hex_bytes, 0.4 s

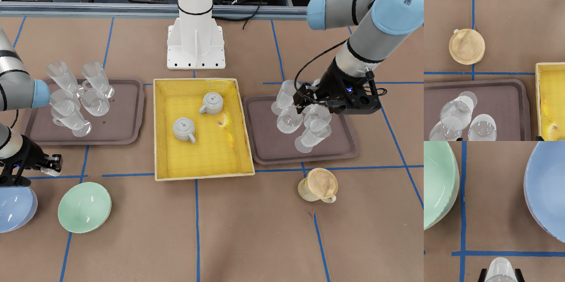R -475 741 234, -1 100 0, -100 -1 -5, 38. L 304 526 341, 0 100 0, -100 0 -5, 87. Camera 809, 5 91 42, 100 -5 0

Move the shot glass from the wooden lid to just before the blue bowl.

753A2983581B80281CFEB800800800800800800000
